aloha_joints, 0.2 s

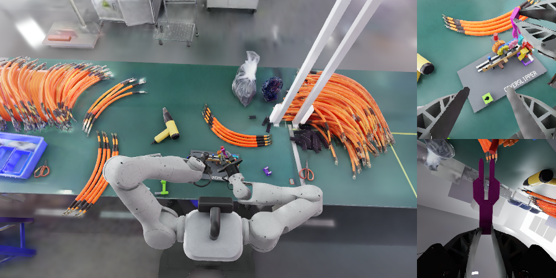R joints -21 -31 -23 -131 -135 0 61, 443 -57 266, 93 36 -7, -36 86 -36, 17. L joints -60 -64 54 -136 -152 10 34, 369 56 270, 51 -16 -85, -52 -84 -16, 58. Camera -104 26 1395, 48 0 -88, 3 -100 1
[-1.042, -1.115, 0.941, -2.378, -2.657, 0.170, 0.592, 0.71, -0.372, -0.536, -0.393, -2.288, -2.362, -0.005, 1.060, 0.21]

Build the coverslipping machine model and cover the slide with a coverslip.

[-1.042, -1.115, 0.941, -2.378, -2.657, 0.170, 0.592, 0.71, -0.545, -0.550, -0.268, -2.290, -2.399, 0.043, 1.155, 0.00]
